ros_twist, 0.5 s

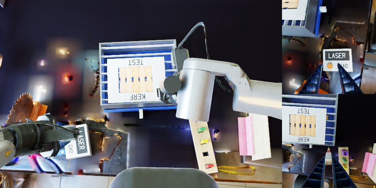R 369 -98 233, 23 4 -97, 15 -99 0, 14. L 264 233 124, 21 -46 -86, -97 -20 -14, 35. Camera 134 2 1142, 25 1 -97, 2 -100 0

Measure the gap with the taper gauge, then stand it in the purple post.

right_twist: {linear: {x: -0.030, y: -0.102, z: -0.033}, angular: {x: 0.01, y: 0.01, z: 0.05}}
right_gripper: {position: 0.000}
left_twist: {linear: {x: -0.068, y: 0.063, z: -0.070}, angular: {x: 0.16, y: 0.20, z: 0.01}}
left_gripper: {position: 0.036}
